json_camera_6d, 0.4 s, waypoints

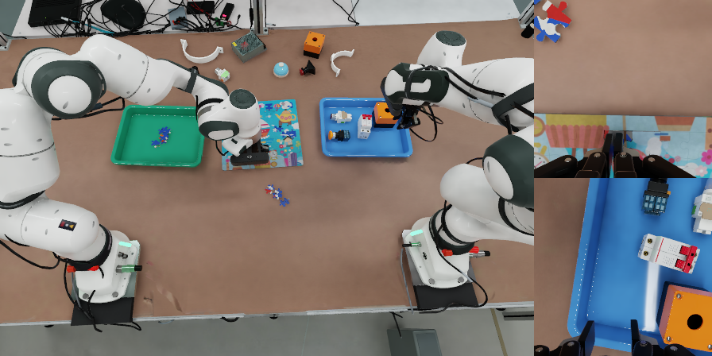R 445 -189 1093, 1 41 91, -18 -90 41, 36. L -55 -65 1188, 2 42 91, -100 8 -1, 6. Camera 1076, -1 -41 -91
{"right": {"position": [0.445, -0.189, 1.093], "rotation": [-0.984, 0.167, -0.064, -0.178, -0.896, 0.407], "gripper": 0.036}, "left": {"position": [-0.055, -0.065, 1.188], "rotation": [0.075, 0.904, -0.421, -0.997, 0.078, -0.011], "gripper": 0.006}}

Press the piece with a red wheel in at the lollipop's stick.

{"right": {"position": [0.445, -0.189, 1.093], "rotation": [-0.984, 0.168, -0.066, -0.180, -0.896, 0.406], "gripper": 0.036}, "left": {"position": [-0.056, -0.062, 1.193], "rotation": [0.081, 0.905, -0.417, -0.997, 0.079, -0.021], "gripper": 0.005}}
